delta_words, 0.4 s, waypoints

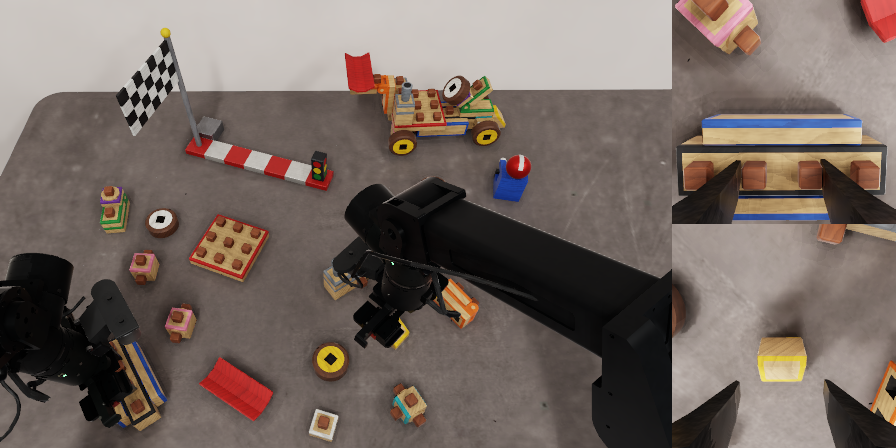R 89 657 304, 0 100 1, 69 -1 73, 49. L -282 669 230, 21 97 15, 57 0 -82, 45. Camera 714, 0 81 58, 100 0 0

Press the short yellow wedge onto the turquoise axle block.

R down 11 tipaway 0 open 1 L close 13
